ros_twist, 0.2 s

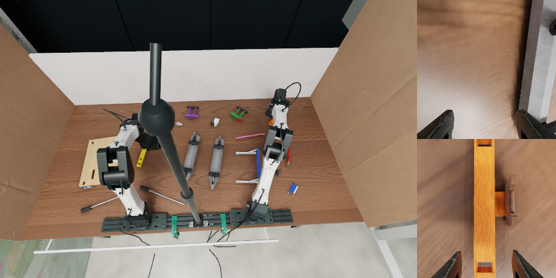R 547 -477 84, 38 -34 -86, -67 -74 -1, 40. L 358 178 102, 8 -52 -85, -16 -85 50, 51. Camera -149 -35 1010, 51 -3 -86, -5 -100 0

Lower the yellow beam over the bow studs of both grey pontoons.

right_twist: {linear: {x: 0.000, y: 0.000, z: 0.000}, angular: {x: 0.00, y: 0.00, z: 0.00}}
right_gripper: {position: 0.039}
left_twist: {linear: {x: 0.023, y: 0.120, z: 0.007}, angular: {x: 0.49, y: 0.08, z: -0.03}}
left_gripper: {position: 0.050}
